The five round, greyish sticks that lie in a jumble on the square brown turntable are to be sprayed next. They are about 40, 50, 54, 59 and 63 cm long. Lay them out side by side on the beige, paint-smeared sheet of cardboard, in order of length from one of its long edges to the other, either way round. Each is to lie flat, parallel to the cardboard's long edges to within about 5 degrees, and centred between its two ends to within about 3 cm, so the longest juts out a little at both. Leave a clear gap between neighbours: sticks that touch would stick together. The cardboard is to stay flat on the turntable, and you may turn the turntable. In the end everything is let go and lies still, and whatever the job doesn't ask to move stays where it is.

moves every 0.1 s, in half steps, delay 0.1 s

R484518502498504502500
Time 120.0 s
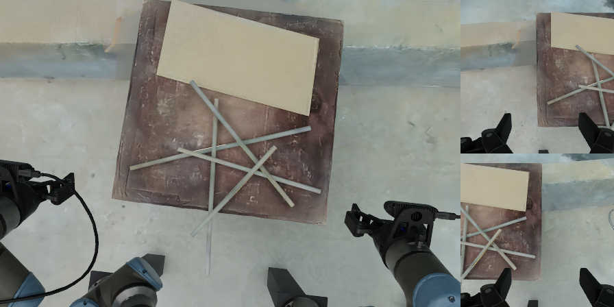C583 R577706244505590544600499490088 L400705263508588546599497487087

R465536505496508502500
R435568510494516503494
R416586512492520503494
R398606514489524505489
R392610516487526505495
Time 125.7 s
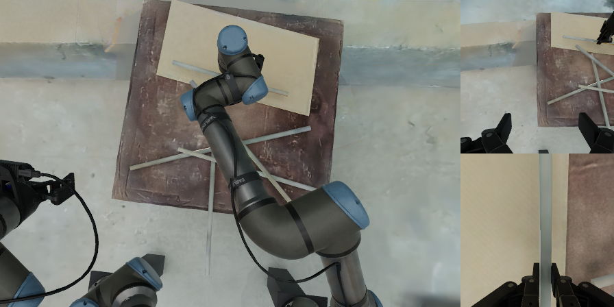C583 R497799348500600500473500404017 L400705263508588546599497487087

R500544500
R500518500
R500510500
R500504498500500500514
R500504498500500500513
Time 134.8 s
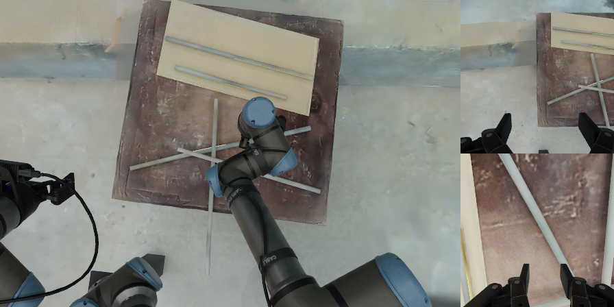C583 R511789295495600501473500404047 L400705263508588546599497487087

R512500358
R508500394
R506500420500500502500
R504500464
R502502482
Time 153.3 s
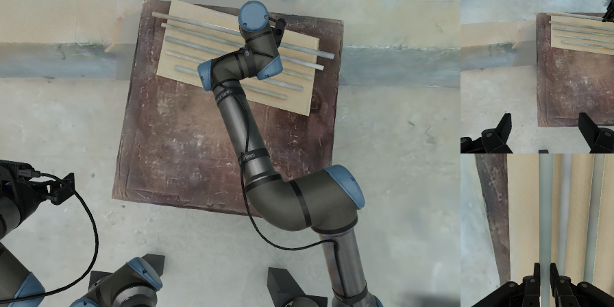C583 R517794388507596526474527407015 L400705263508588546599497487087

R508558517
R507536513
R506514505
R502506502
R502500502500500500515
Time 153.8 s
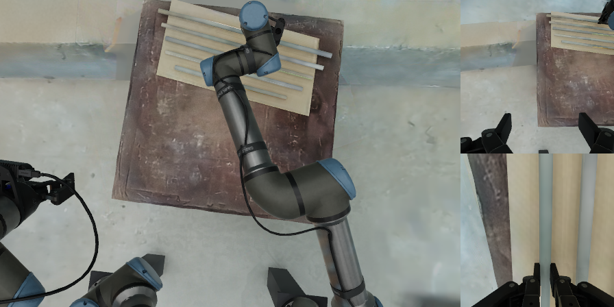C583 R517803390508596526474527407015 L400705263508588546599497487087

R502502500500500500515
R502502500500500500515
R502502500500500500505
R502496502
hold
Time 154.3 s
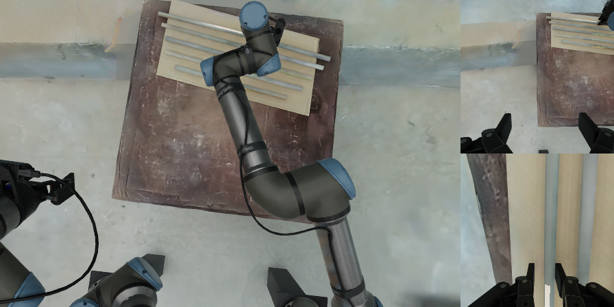C583 R517803390508596526474527407030 L400705263508588546599497487087

hold
hold
hold
R499478492
R497456486
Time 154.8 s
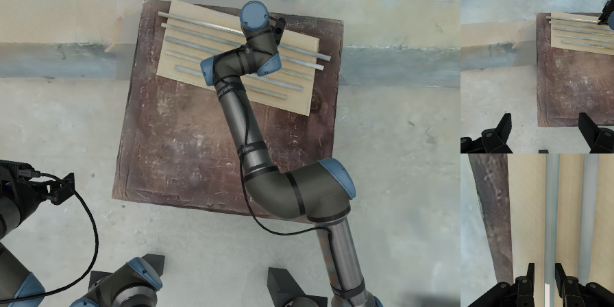C583 R518803390508596526474527407030 L400705263508588546599497487087

R500418462
R503396444498500502500
R525406406496500502510
R544432382492500503510
R560456361490500503516
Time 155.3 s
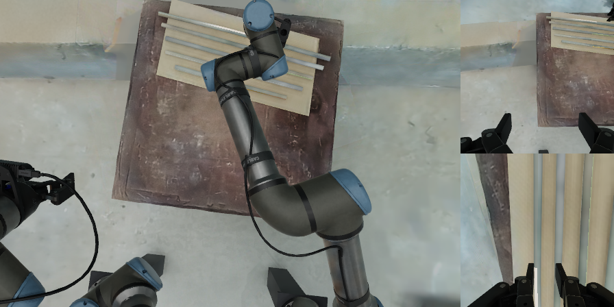C583 R522785374507597523473524407040 L400705263508588546599497487087

R562458361490500503507
R564464362490500503514
R564466362490500503508
R564466362489500505515
R562466359490500503508
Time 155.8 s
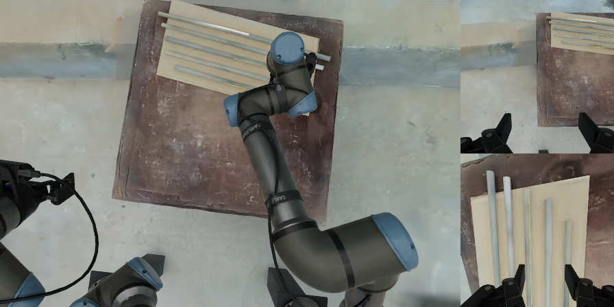C583 R536777342504599514473514405056 L400705263508588546599497487087

R564466362490500503515
R562466361490500503507
R564468360489500505515
R562468359490500503507
R559470367490500503514
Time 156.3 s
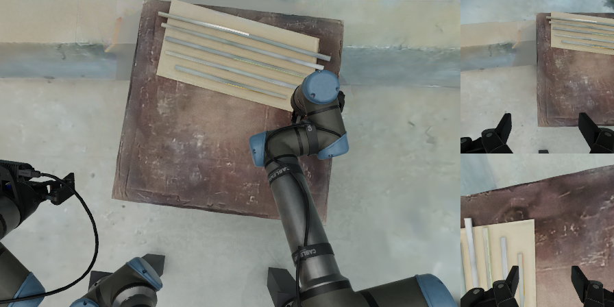C583 R551770309501600505473505404079 L400705263508588546599497487087

R556470375492500503506
R543478406494500503509
R531484431496500502500
R513494467
R508496485
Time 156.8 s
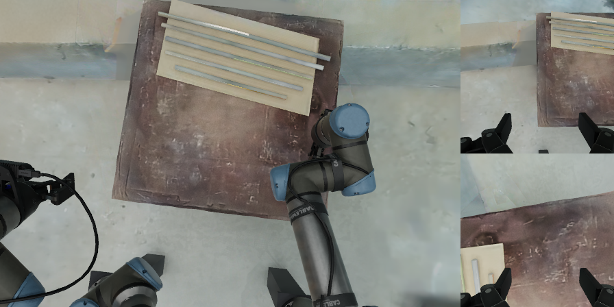C583 R560765289500600500473500404087 L400705263508588546599497487087

hold
hold
hold
hold
hold
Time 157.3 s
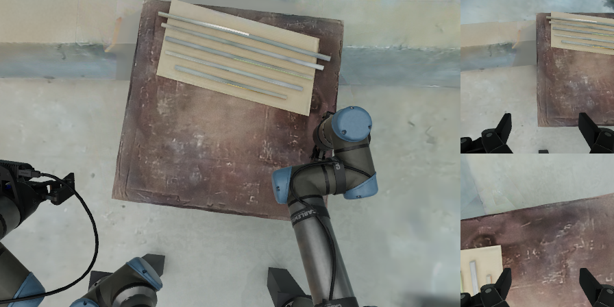C583 R560765289500600500473500404087 L400705263508588546599497487087

hold
hold
hold
hold
hold
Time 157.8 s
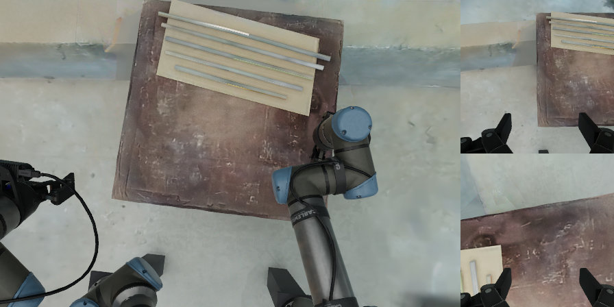C583 R560765289500600500473500404087 L400705263508588546599497487087

hold
hold
hold
hold
hold
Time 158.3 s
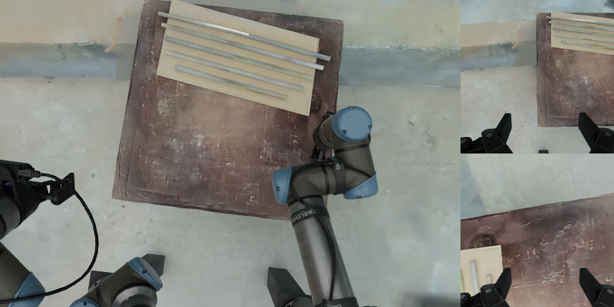C583 R560765289500600500473500404087 L400705263508588546599497487087

done
